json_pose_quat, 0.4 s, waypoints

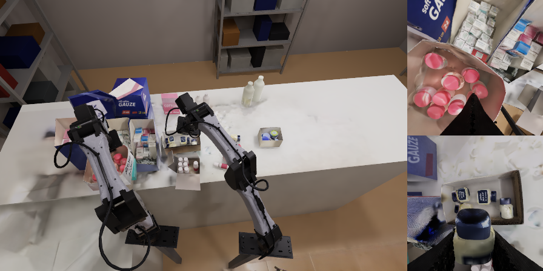R 419 138 170, 32 31 -90, 9 -95 -29, 38. L 249 393 259, 32 14 -94, 53 -85 6, 0. Camera -150 14 967, 57 4 -82, 8 -100 1
{"right": {"position": [0.419, 0.138, 0.170], "rotation": [0.154, -0.973, -0.022, -0.168], "gripper": 0.038}, "left": {"position": [0.249, 0.393, 0.259], "rotation": [0.022, -0.944, -0.276, -0.177], "gripper": 0.000}}

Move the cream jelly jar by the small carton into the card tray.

{"right": {"position": [0.426, 0.218, 0.129], "rotation": [0.193, -0.949, -0.122, -0.216], "gripper": 0.000}}
